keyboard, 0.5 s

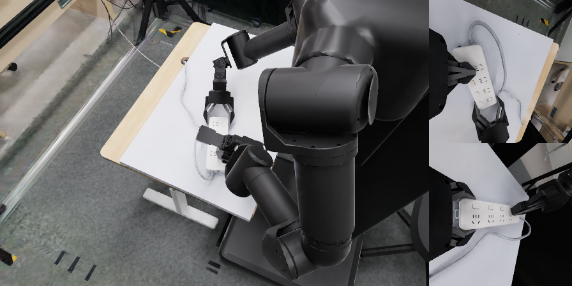R 10 959 649, -3 70 -71, -100 0 4, 71. L 16 923 510, -31 86 42, 34 -31 89, 0. Camera 976, -1 86 51, 100 1 0

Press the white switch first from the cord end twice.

R> x13 L> d1 f7 s3
